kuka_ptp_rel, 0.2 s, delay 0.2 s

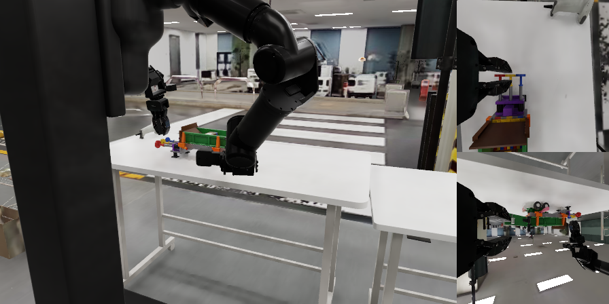R joints 24 -58 46 -106 47 23 -52, 304 -238 134, 94 35 1, 0 -2 100, 41. L joints -58 39 -66 -74 119 58 56, 497 209 98, 18 -2 -98, -8 -100 1, 20. Camera -728 -628 412, 89 37 -27, 39 -92 0

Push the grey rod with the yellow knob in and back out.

R: GRIP(42.2)
L: PTP_REL {A1 -0.03, A2 -0.05, A3 0.01, A4 0.03, A5 0.05, A6 0.00, A7 0.05}
L: GRIP(19.8)
